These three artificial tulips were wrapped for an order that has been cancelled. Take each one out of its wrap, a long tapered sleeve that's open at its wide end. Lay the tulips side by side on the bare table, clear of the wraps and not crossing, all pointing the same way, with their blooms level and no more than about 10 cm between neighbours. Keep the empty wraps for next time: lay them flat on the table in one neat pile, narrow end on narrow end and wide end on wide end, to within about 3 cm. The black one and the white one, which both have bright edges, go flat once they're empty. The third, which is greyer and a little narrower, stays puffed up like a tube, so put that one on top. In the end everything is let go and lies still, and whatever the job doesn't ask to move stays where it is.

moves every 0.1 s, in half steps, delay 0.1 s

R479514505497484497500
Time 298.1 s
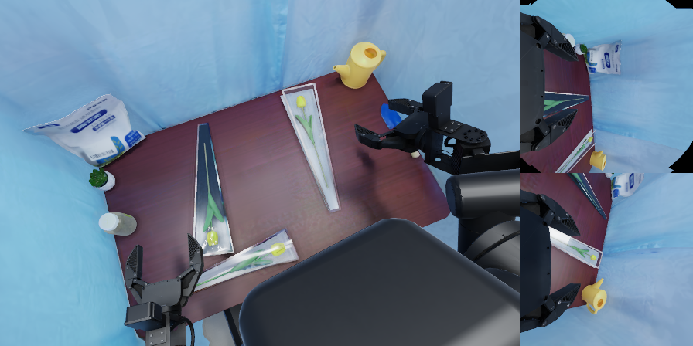C573 R567654337453559566581499559108e608641222 L445655264479527594598500521108e482604128

R455530511497468495500
R446536513496462493500 Le453492491
R445538511494462493500 Le436490489
R446536513494460493500 L506504501
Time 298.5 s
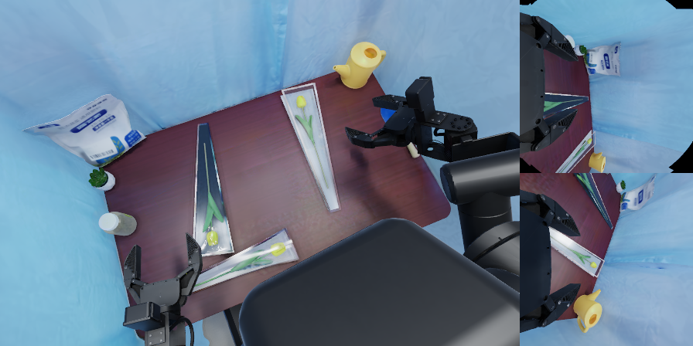C573 R558661340441563551564498577108e616638230 L445654264480526594598500521108e478603128

R446536515494460493500
R448536515496462493500 Le453492495
R446534513496462493500 Le445490495
R447536511496460493500 L504500499
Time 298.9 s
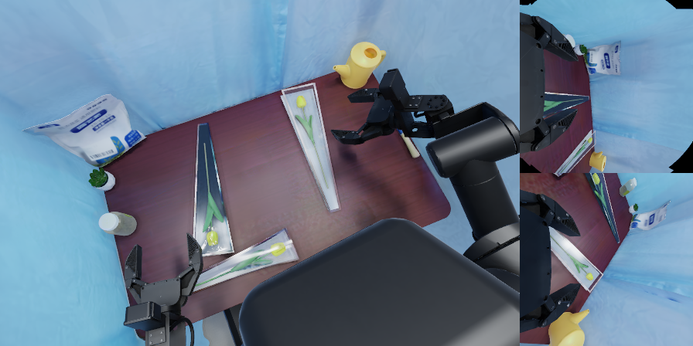C573 R547668342433567531540498591108e622634245 L445655264480526594598500521108e473602127

R451534512496460493500
R461532510498462490500
R467526508500464490500 Le469496499
R479522505501464487500 Le471496499
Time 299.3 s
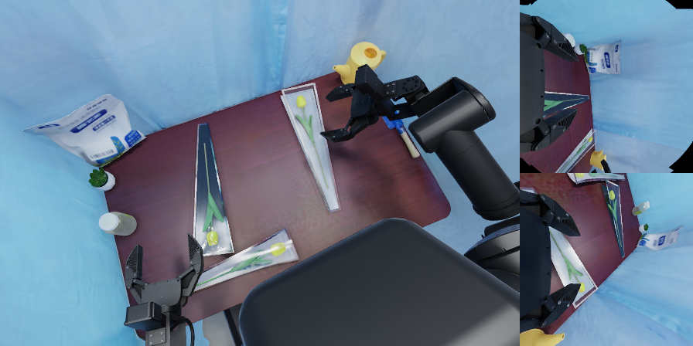C573 R539674343431572511514498599108e623629260 L445654264479526594598500522108e470602127

R486522503503462487500
R492518502505462486500 L504512509496500499500
R498518500505464486500 L508524517491500498500
R498516500505464486500 L511520526491502498500
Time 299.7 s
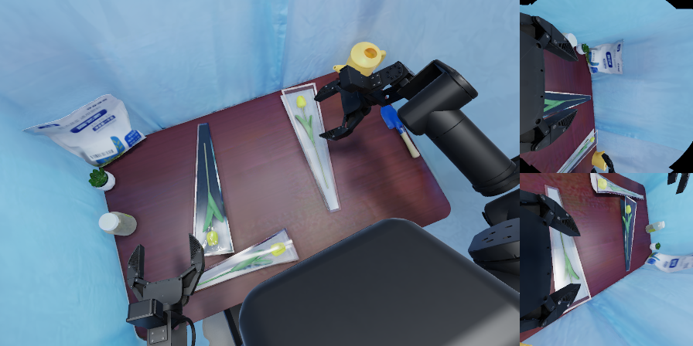C573 R537678343437578495486496599108e622625271 L446658265480530593598500521108e467603128

R498518499504466484500 L509518527494502499500
R498516499504464484500 L509518529494502499500
R498516499505464486500 L511522526491502498500
R496516501505464486500 L511518526492502500500
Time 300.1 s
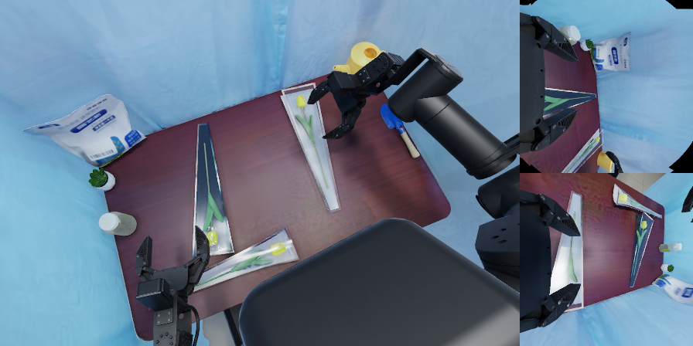C573 R537682342449584482461496592108e617622279 L448664269482537591598500520108e465610131

R493516498505464486500 L509518527492502500500
R494514499505464488500 L509518527492502500500
R496514499505464488500 L509518529494502499500
R498514500505464488500 L511518528494502499500
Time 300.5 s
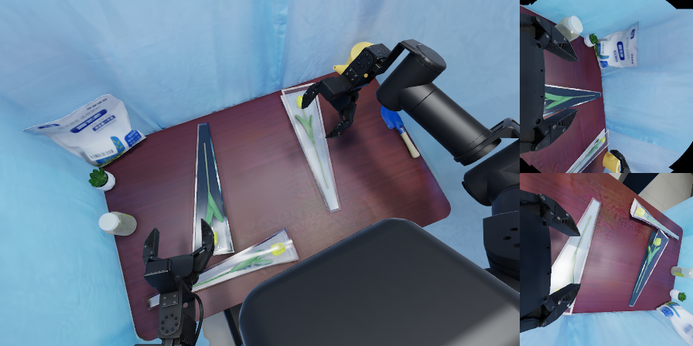C573 R537686341463589474438498578108e611621286 L450669274483544588598500519108e464617135

R498512499506464490500e472480538 L508522525492500500500
R500510500507464494500e478476534 L508522525491500498500
R507508502509462494500 L509522527491502498500
R511508502507462494500 L507522527492502500500
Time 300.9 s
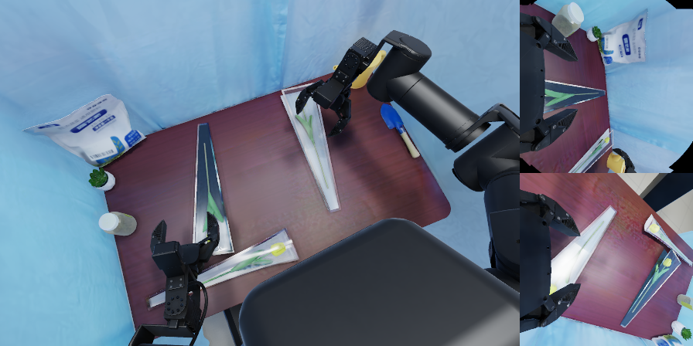C573 R538688341476592470419498559108e605618292 L453674278485550585598500518108e463625141

R506506501507462496500 L506522525492502500500
R509506502508464498500 L508522525490500500500
R507506502508462498500e474474529 L506522525490500500500
R509506502508462498500e472472529 L509522527492502500500e485532539
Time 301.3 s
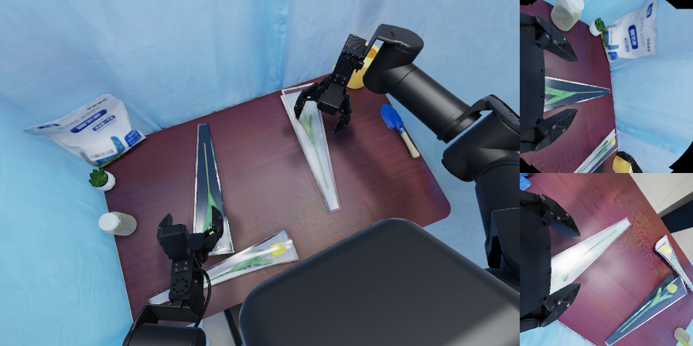C573 R540690340486594470406497535108e599616297 L455680283486557581599500517108e462632148

R511504503507462496500 L504524526492502500500e483530539
R509506502507462496500 L506524523492502500500
R506506501508462498500 L504522524492500500500
R507504502506466499500 L506522523492500500500
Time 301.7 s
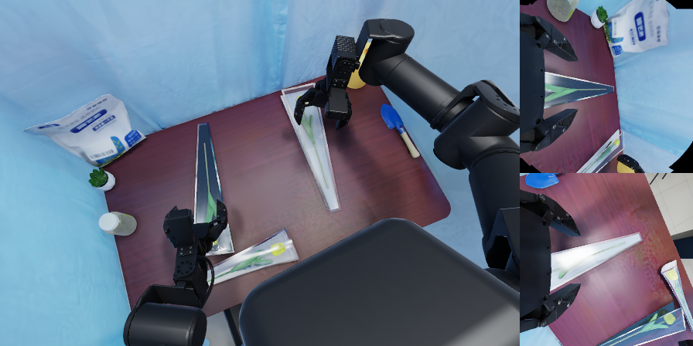C573 R542691340496596472400498507108e594612302 L457685287488562577599499516108e461638156

R505504503506472499500e474476521 L503518520492502502500
R502502501506476499500e481476517 L502514516494502501500
R509500502503486497500 L496506509
R504502501501490498500 L498506507499500502500e481504513
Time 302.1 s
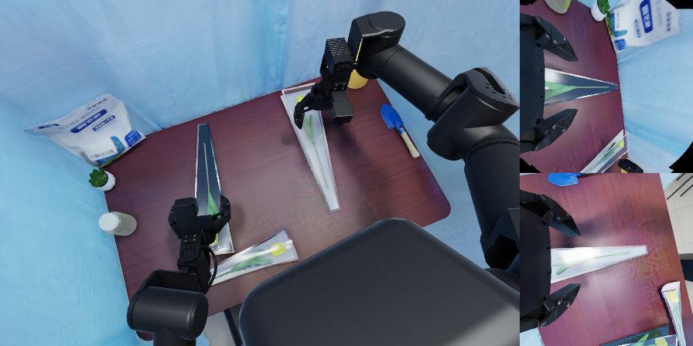C573 R543692341501597475400499491108e589609304 L458688290489565575599499515108e461642162

R502504500502486500500 L498510507497500503500e479504515
R500502500502486500500 L496510507497500503500
R502500501502488500500 L496508507496500501500
R500502500504486499500 L498510507
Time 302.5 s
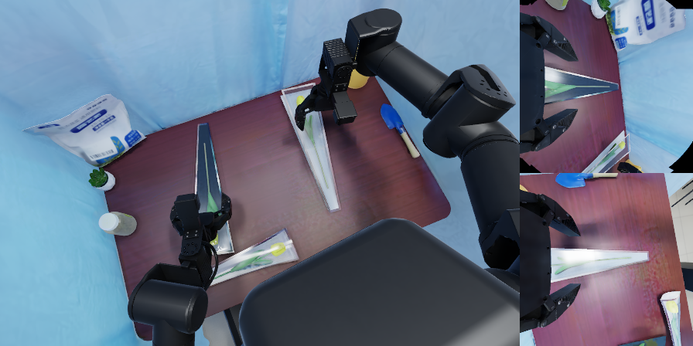C573 R544692341503597477402499482108e587608305 L459690292490567573599499515108e460643164

R500502500502488500500 L496506507497500503500
R498500499500494500500e498488507 L497504503
Re503488505 L494500501
R504498501 L493500498e485498499
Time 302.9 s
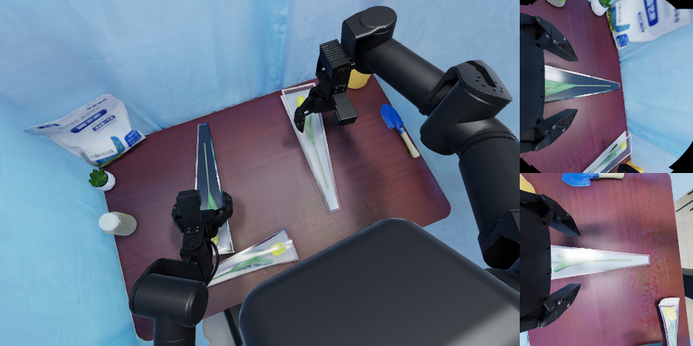C573 R544693341505597478403500477108e586607306 L460691293490568573599499515108e460644166

L493500498
L492500500
L494502499
L493502498
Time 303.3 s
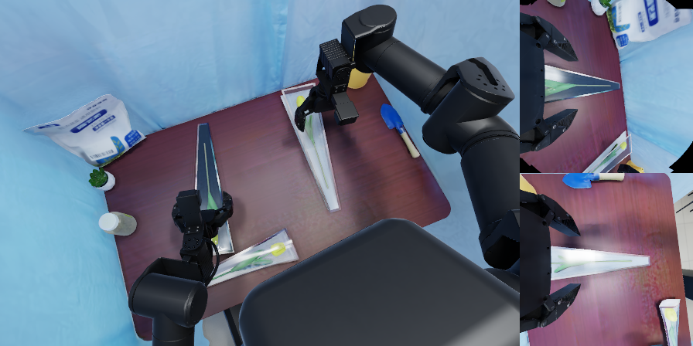C573 R544693341505597478403500477108e586606306 L459691293490568572599500515108e459644166

L496500499
hold
hold
hold
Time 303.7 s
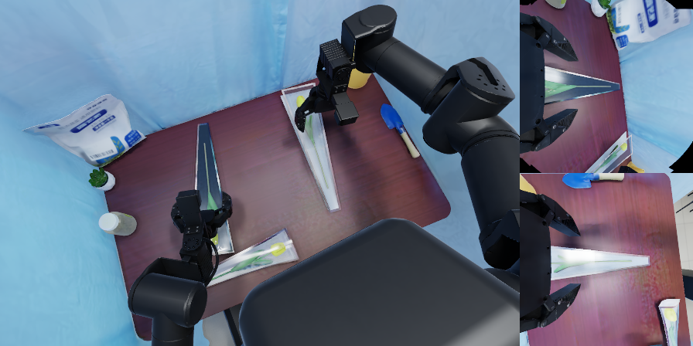C573 R544693340505597478403500477108e586607306 L459691292489568572599500515108e459644167

hold
R494528499504498501500 L500524516498500499500
R491550498507498502500 L501542529
R490544492 L502536526496502499500
R490534494502498501500 L502530518
R491532496 L502528518
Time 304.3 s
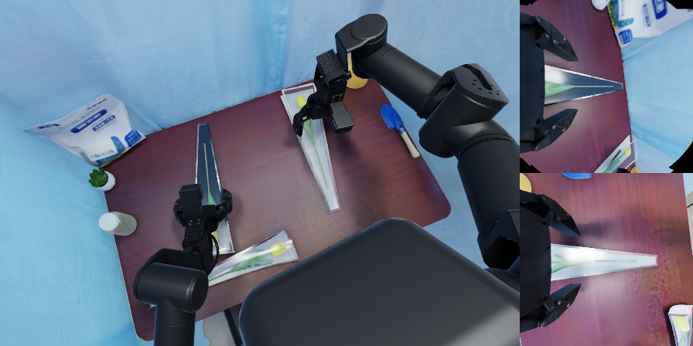C573 R543701341504598482403500476108e585609305 L458698297490570571599500514108e458646171

R495532495502500500500 L503530514
R495524495 L505522511e485502514
R497520497 L504518507e482500513
R497518497 L501518504
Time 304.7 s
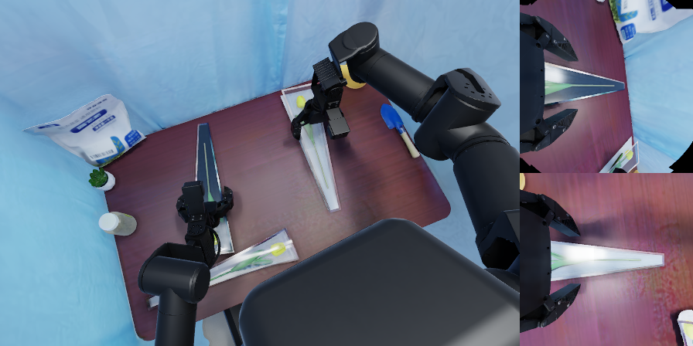C573 R542706340504598483403500476108e583610304 L459703299490570571599500514108e457646174

R499514496 L500516502
R499514496 L500514502
R499516496 L500512502
R499514496e500498502 L503514503498500500500
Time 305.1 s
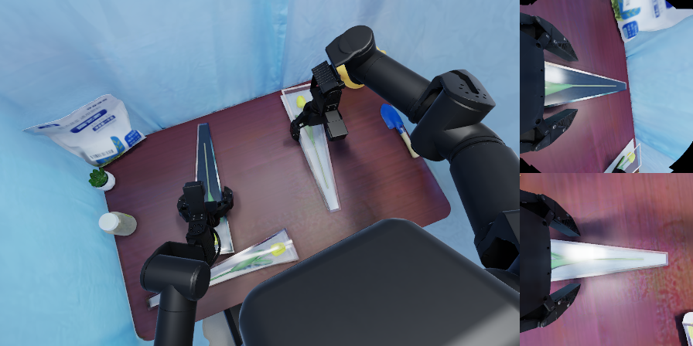C573 R542709340504598483403500477108e582611304 L458706300490570571599500514108e455646174

R499510496e502496501 L503510503
R502504501502498500469 L502504501500500500464e489500505
R500502502502500500469 L502502500500500500464e488498501
R502500500500500500474 L500502500500502500468
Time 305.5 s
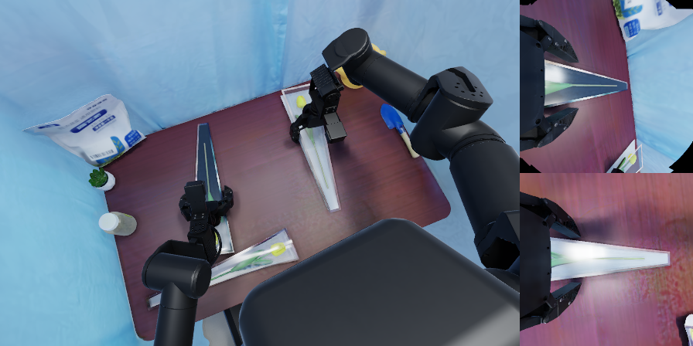C573 R542710340504599483403500476089e582610305 L458707300489570570599501515091e455646175

R501502498500500500488 L502500501500502498482
R502500500500500500492 L502502500500500498491
R502500500500500500492 L500500500500500500491
R500500500500500500492 L500500500500500500491
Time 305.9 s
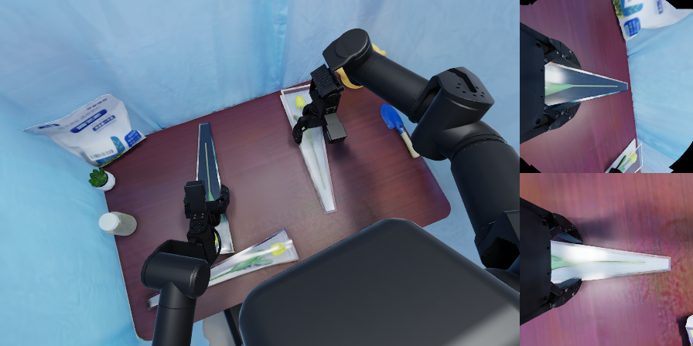C573 R542710340504599483403500476086e583611304 L459707300490570570599500514083e455647175

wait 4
R500492500500510500490 L499492502500484500490
R502484501500522500490 L495484505500470500490
R507484502500528500490 L504478509501466498490
R506484501500528500490 L498478509500464500490
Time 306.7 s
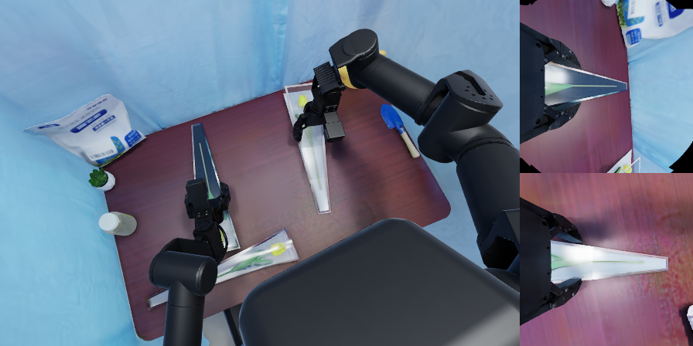C573 R542708340502599483401500489086e588611303 L458705301478571567595501531083e463648177

R504482499500526500490 L499484504500464498490e544508520
R504482499500526500490 L499488504501464498490e530506520
R502484500500526502490 L499496504502466500490
R504486499500526502490 L507500502501466498490
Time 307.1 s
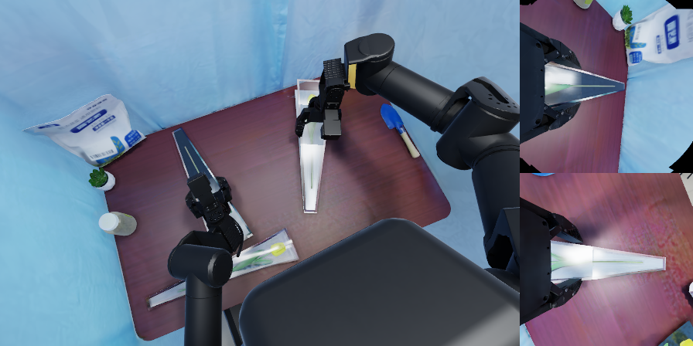C573 R542704340498599483400500508086e597613300 L456702301461570559584500555083e473650181

R505490497500526500490 L506506499500466498490
R503490495498528500490 L505512497500466498490e511504528
R501492494498526500490 L506522501500466500490e490508535
R503494495500526500490 L503530503500468502490
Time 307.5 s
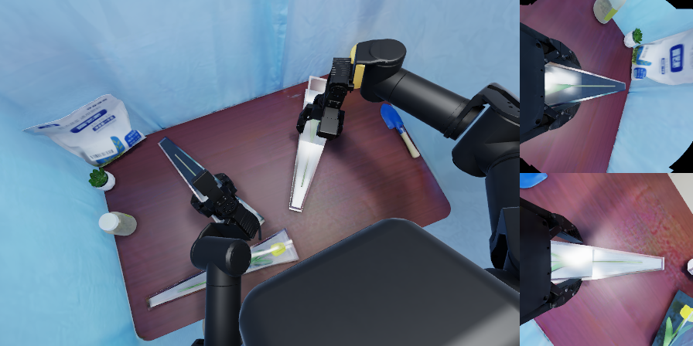C573 R543702340495598483404500528086e604613297 L456704300447571547566500575083e478650186

R501494494500526500490 L507520504500482500526
R502494493500526500490 L508506506500496498526e471504515
R501494494500526500490 L503498505502500500522e457504509
R502494493500526500490 L497496505502502501510
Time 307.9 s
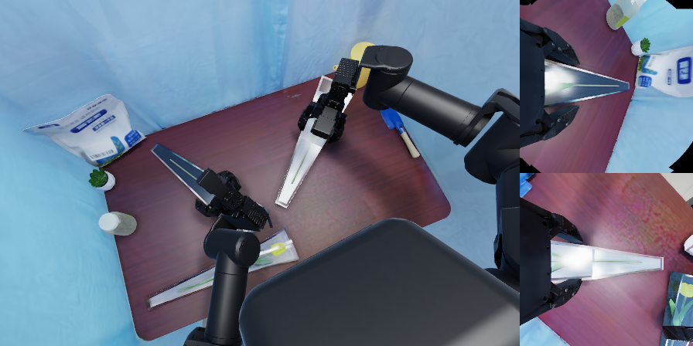C573 R543701340492599485411500546086e609613293 L456707300443571542560500580106e475651190

R501494494500524500490 L506468501502506501500
R501494494500522500490 L508438498503508505500
R501496494500516500490 L505436497505506505500e457500494
R501496494500516502490 L501440498505506505500e454498497
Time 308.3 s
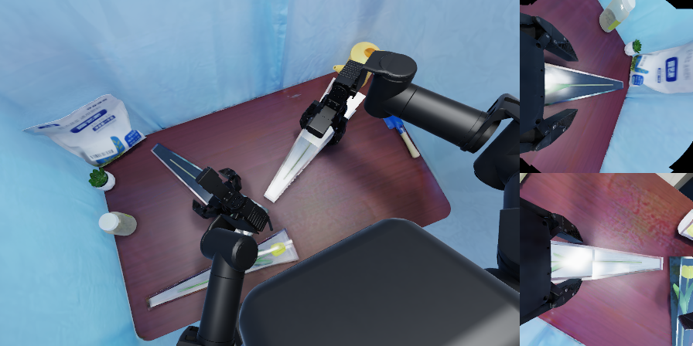C573 R543699339490599486419500559086e613614291 L457699299443569545563500578108e471651189

R499494494500520502490 L490430502506506507500
R499494494500518500490e509510485 L493432504507504504500
R495496489498518500490e508512484 L484434504508504506500
R492496483499520502490 L478432503508504508500
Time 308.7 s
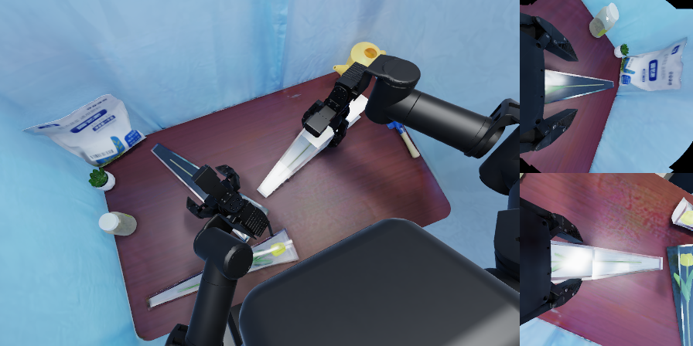C573 R543698338488599488429500570086e615615288 L455686300442564550565501576108e465651188

R489494480499520502490 L474430504508502508500
R490494478500520502490 L473432507510500508500
R487494474500520502490 L469430508511500510500e496500499
R488494470499520502490 L465430507509500510500e500500498
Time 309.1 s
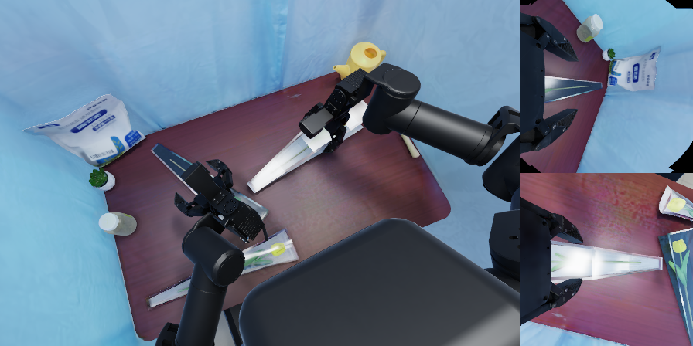C573 R541697333485598490440499580086e617616286 L449672301438557554566501575108e462651188

R491496482498512500490 L478456503507500504500
R491494480498512500490 L478456503507500504500
R486492475500518502490 L472444505508502508500
R482492467501520504490 L465430509511500510500e494500508
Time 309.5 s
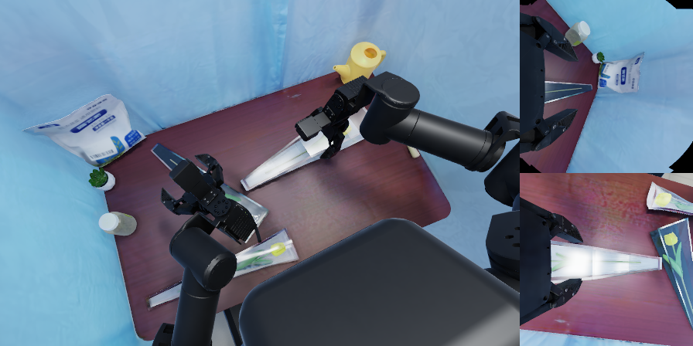C573 R539696329483598491450500587086e618617284 L444662301435551557566500575108e462651188

R488496476499514502490 L477452506508500506500e507502504
R488496476499514502490 L481452505507500504500
R486492475499518502490 L474444504508502506500
R479492466499520502490 L467428508511500510500
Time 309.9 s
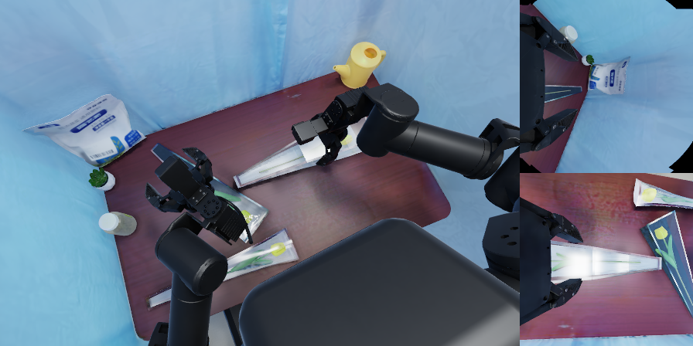C573 R537695324481598492461500592086e619619281 L439651302433545559566500575108e461651189

R485494479500512502490 L477450506508500506500e498502511
R487490481499510504490 L479452505508502506500e505502511
R491484482499514506490 L474442504508500506500
R488482476498516509490 L467430506510500508500
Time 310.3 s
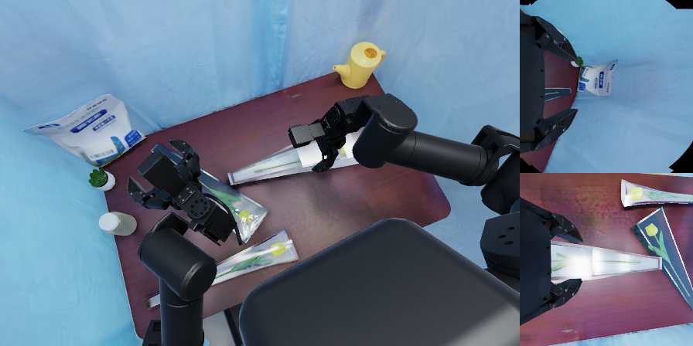C573 R535692320478597494471499596086e619621279 L433641303431538561566501575108e460651192

R492488483498510507490 L479448507508500506500
R495484487498508507490 L479450507508500508500
R496476491498508511490 L475440508508502508500
R495470489497510513490 L467426508511502510500
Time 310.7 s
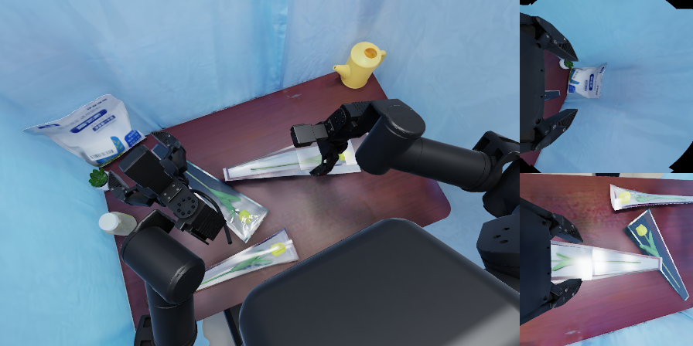C573 R534689317471596494478500598086e621622276 L428630304429532563566501575108e458651196

R501480494498508507490 L477446506510502506500e492498518
R506466499498506515490 L471434507511502510500e488498528
R508446500496504524490 L459410508514500513500
R512462507499504515490 L457402510515500513500
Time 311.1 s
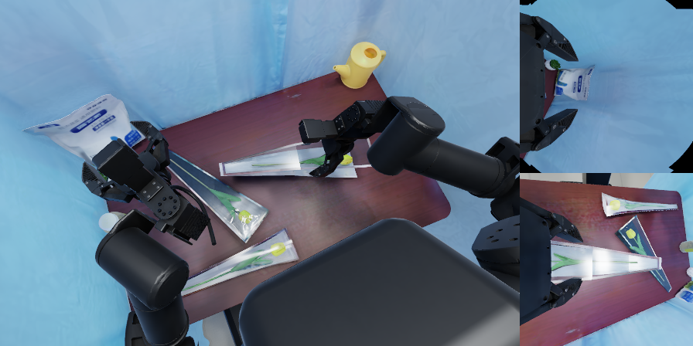C573 R534681316460591492482501598086e624622272 L420617305427522565566501575108e454650201

R507488504 L463414509513502511500
L469426508511502510500
L479446505508500508500
L485454506508502506500
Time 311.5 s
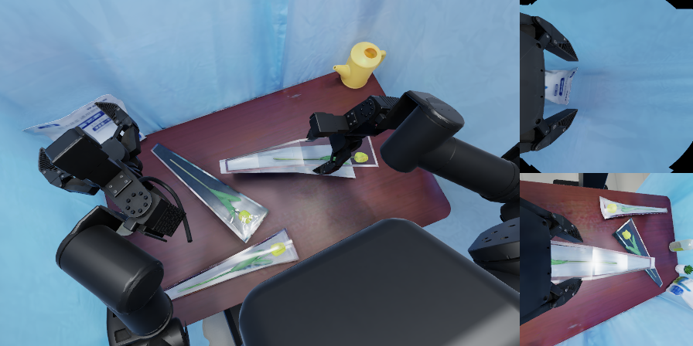C573 R534680316459591493483500598086e626621270 L414604306426514566566500575108e450648208

L487458505505502505500
L486458503505500505500
L489464505505502505500
L493472506505502505500e474490504
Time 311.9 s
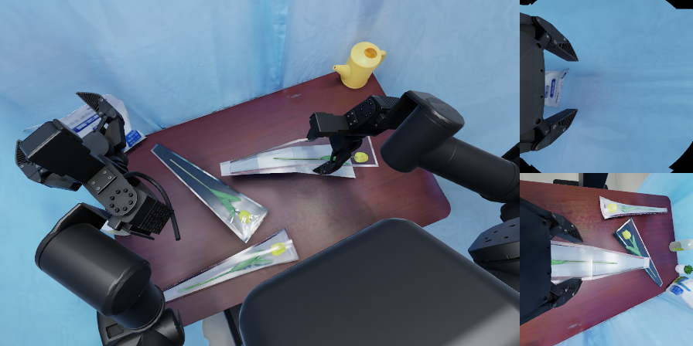C573 R534680316459591493483500598086e627621270 L410597307426510566567500575108e447647212

L495478503
L497482505
L497484505502502501500
L497484503e482492500
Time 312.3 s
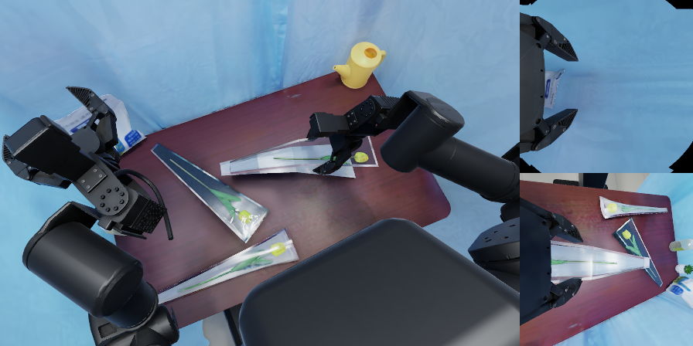C573 R534680316459591493483500598086e627621270 L409594307426507566567500575108e444645213

L497484503503502503500
L497482503
L501488504
L503494503
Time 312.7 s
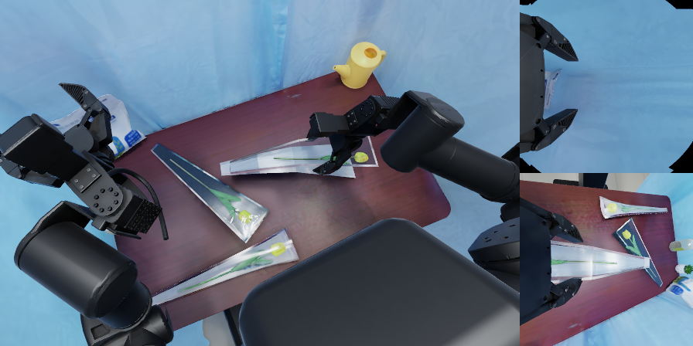C573 R534680316459591493483500598086e627621270 L408592307426506567567501574108e442645213

L503496503
L503496503
L503498503
L505496503
L503498503
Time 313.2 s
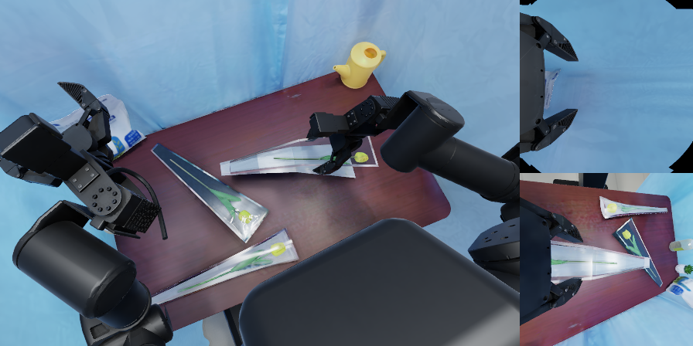C573 R534680316459591493483500598086e627621270 L408592307426506567567500574108e442644213

hold
hold
hold
hold
R470502495
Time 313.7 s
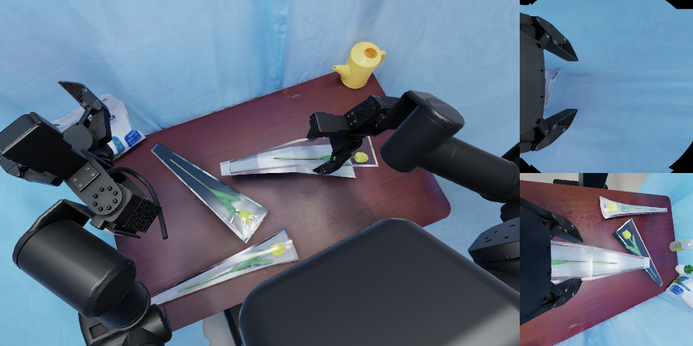C573 R534680316459591493483500598086e625621271 L408592307426505567567500574108e442644213

R440502492
R437498489
R437498489
R432500490
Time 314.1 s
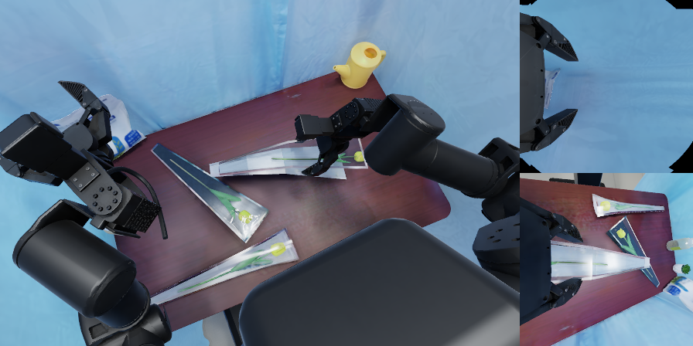C573 R525680315459591494484499599086e618625275 L408592307426505567567500574108e442644213

R435500487
R434498490
R429500489
R426498485
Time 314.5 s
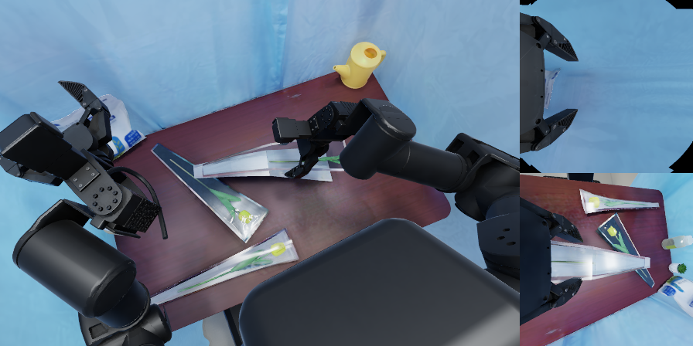C573 R511680313459591493484500599086e607629280 L408592307426505567567500574108e442644213

R427498487
R423498488
R421498487500496500490
R448498490
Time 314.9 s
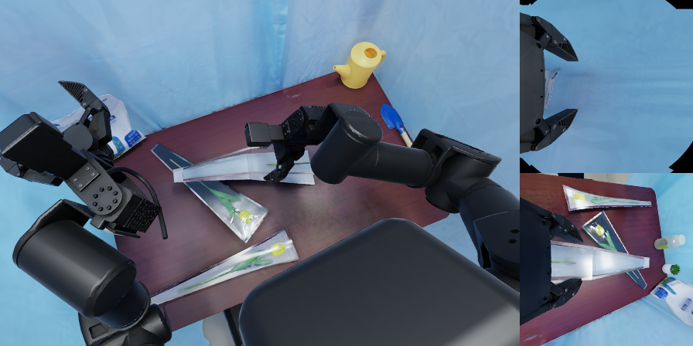C573 R497680310459591493483500599086e595631285 L408592307426505567567500574108e442644213

R449496492
R436500491
R421498487
R444498491
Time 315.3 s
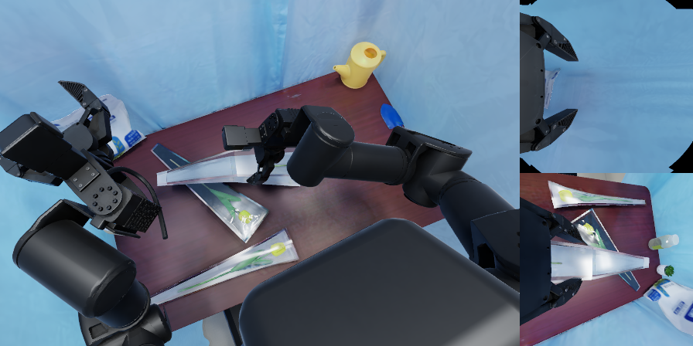C573 R486680309459591492482500598086e583632287 L408592307426505567567500574108e442644213

R444496491501498498490
R436498491e424500500
R421494487501498498490e415500496
R445500487
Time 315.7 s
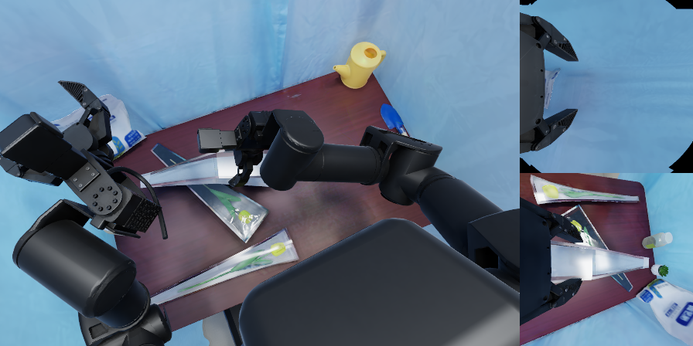C573 R474680307461592493482500598086e570631288 L408592307426505567567500574108e442644213

R444496489501496496490
R436496491501498496490
R422490486503496495490
R450496490
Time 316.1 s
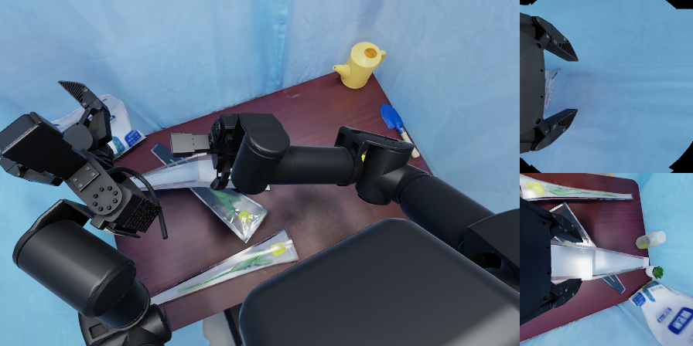C573 R462680305463593493481500598086e557628288 L408592307426505567567500574108e442644213

R450492498502494493490
R442492506503492487490
R457484519505490486490
R488478544509492485490
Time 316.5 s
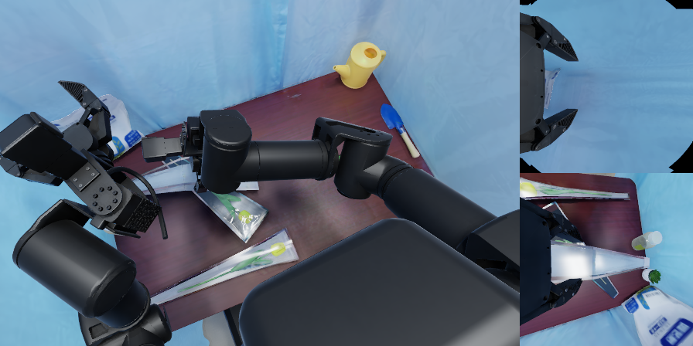C573 R453678306470595492476500597086e547620292 L408592307426505567567500574108e442644213

R526490549505494488490
R547488556506494492490
R552498545502496493490
R552502537
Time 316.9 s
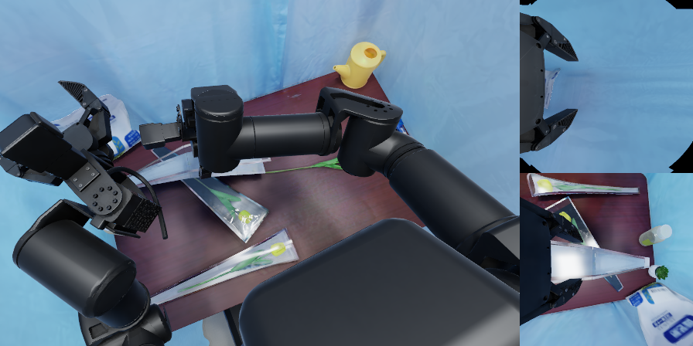C573 R460677315477597493473500596086e549612299 L408592307426505567567500574108e442644213

R560502535
R567504537501498498490
R542504521
R542504521
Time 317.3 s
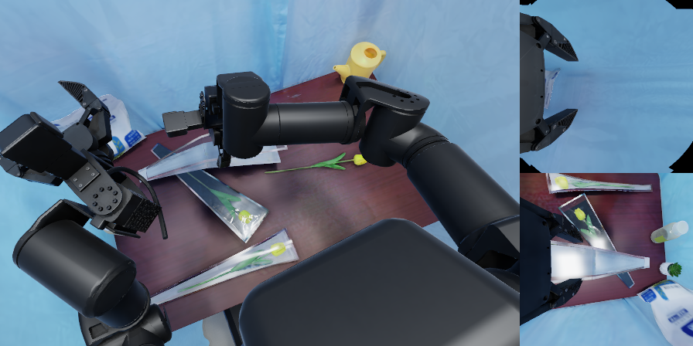C573 R471678321478597494472500596086e559611302 L408592307426505567567500574108e442644213

R553504524
R570508534
R547504523
R547504523
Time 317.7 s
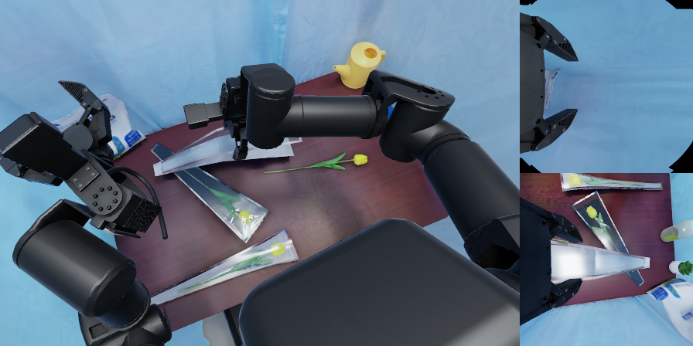C573 R482679327479598494472499596086e570611304 L408592307426505567567500574108e442644213

R554504526
R568506535
R546504522
R546506522
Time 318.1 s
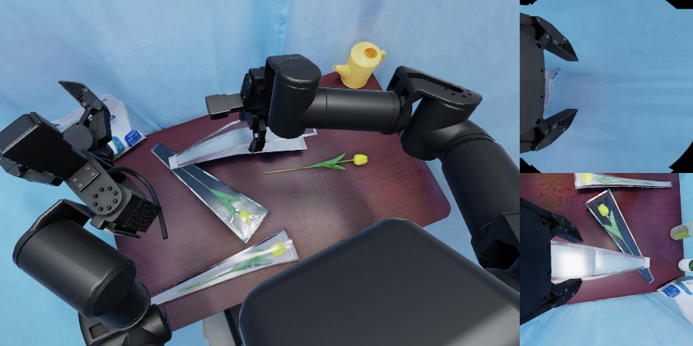C573 R492679333479598494472499596086e580611305 L408592307426505567567500574108e442644213

R555508524
R570510534
R542506519
R539514517
